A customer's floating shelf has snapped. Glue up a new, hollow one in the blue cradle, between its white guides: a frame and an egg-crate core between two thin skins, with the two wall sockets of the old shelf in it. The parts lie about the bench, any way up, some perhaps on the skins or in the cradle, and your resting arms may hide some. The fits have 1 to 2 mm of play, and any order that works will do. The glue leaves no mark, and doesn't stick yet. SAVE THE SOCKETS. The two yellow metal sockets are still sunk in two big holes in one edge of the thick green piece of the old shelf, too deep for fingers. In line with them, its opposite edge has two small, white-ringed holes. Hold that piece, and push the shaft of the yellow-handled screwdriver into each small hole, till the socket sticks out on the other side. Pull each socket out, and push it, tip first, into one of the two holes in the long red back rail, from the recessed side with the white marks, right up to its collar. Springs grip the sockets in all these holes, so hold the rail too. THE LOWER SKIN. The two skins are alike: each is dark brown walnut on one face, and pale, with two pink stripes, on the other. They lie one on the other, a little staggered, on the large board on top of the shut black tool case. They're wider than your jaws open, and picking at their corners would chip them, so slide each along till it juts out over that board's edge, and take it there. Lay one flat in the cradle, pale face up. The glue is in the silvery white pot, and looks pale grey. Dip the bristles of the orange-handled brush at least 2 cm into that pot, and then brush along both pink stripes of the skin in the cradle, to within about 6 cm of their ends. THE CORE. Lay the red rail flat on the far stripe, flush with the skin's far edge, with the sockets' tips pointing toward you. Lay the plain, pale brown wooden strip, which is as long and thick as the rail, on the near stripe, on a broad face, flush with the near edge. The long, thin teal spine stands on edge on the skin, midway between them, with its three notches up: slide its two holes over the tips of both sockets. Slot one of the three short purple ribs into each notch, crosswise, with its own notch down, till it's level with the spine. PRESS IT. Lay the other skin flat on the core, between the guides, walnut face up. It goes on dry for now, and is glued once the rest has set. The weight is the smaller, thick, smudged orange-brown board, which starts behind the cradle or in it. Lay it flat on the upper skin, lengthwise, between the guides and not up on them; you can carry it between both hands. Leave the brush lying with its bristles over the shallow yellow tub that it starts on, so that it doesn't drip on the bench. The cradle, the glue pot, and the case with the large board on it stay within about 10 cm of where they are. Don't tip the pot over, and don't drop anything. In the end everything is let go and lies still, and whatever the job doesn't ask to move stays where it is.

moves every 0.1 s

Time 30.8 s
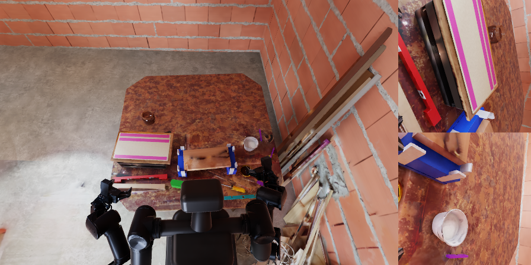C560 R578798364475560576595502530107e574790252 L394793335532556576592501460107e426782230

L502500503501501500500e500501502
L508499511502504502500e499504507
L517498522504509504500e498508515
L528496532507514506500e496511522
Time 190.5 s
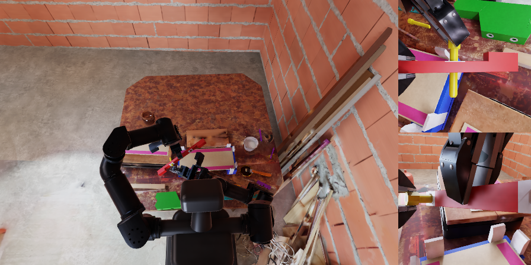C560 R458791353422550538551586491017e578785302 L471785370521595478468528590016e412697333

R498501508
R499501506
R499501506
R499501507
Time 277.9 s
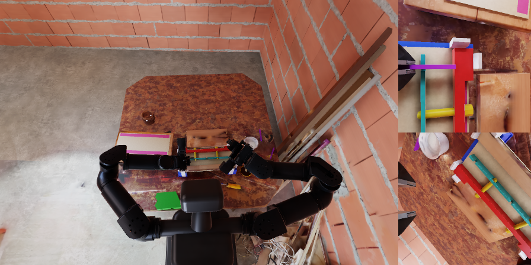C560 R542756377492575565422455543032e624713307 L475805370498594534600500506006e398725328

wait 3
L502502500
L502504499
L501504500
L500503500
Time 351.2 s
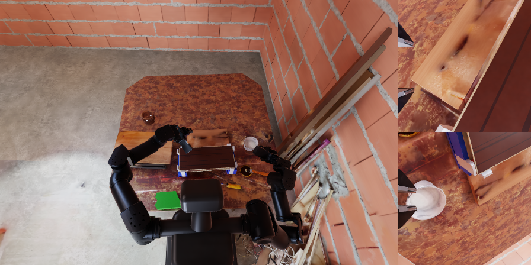C560 R586790384472569567544447573017e600781267 L479805420529584546419547464053e409739332

L499509508499501503500
L499508508500501503500
L499506505
L500506503499501501500
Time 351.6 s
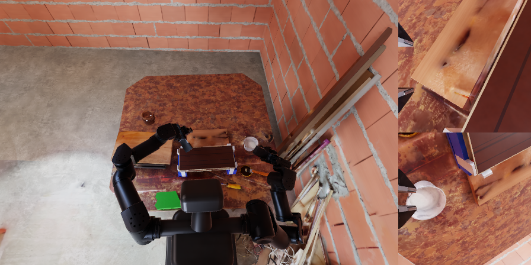C560 R586790384472569567544447573017e600781267 L479808423527585545418544465053e412739334

L500507503499501501500
L500507503500501502500
L500507502
L501506502499501501500
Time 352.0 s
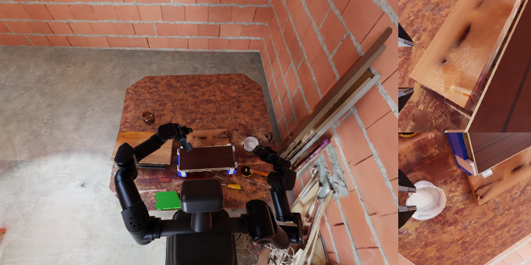C560 R586790384472569567544447573017e600781267 L478810424525586544416542465053e414739335

L500506502
L500505502500501501500
L500504501
L501504501
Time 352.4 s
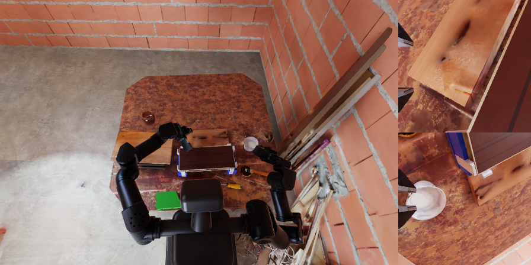C560 R586790384472569567544447573017e600781267 L478812425525586544416542466053e416740336

L500504501499501501500
L500505501
L500504502
L501504501
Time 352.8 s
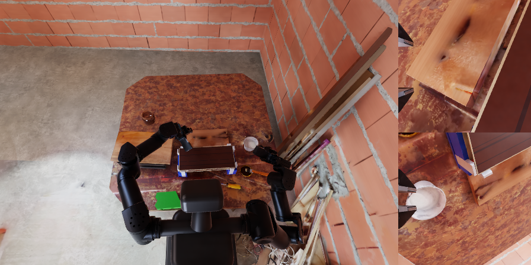C560 R586790384472569567544447573017e600781267 L478813425525587543415541466053e417740336

L501504500500501501500
L501505500
L500505501
L500505501499501501500
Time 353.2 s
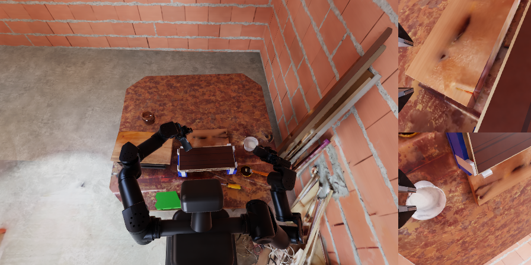C560 R586790384472569567544447573017e600781267 L478814426524587542415540466053e419740337

L500505500
L501503500
hold
hold
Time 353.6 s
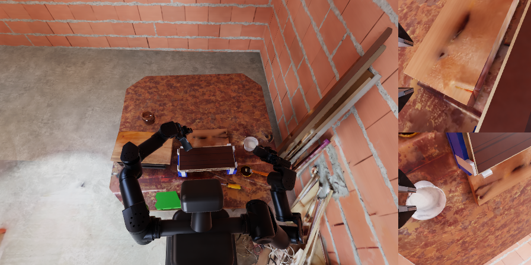C560 R586790384472569567544447573017e600781268 L478815426524588542414539467053e420740337

hold
R499501503500499500500e500500502
R495504511501497498500e499501509
R489508522502494497500e497503518
R483511532503491495500e495504528
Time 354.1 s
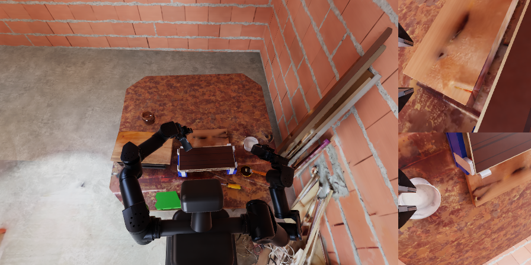C560 R583793390470569566538445574017e599781273 L478815426524588542414539467053e420740337

R476513541503489493500e494504536
R467515547503486492500e492501544
R459515550504482490500e491498549
R454515550504479487500e490494553
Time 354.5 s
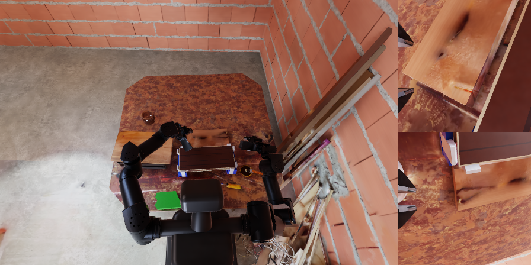C560 R569801407466570562512437577017e595781289 L478815426524588542414539467053e420740337

R451515548504478485500e489489555
R451514545504477483500e489484555
R455515539503476481500e489479554
R463514532502476480500e490474552
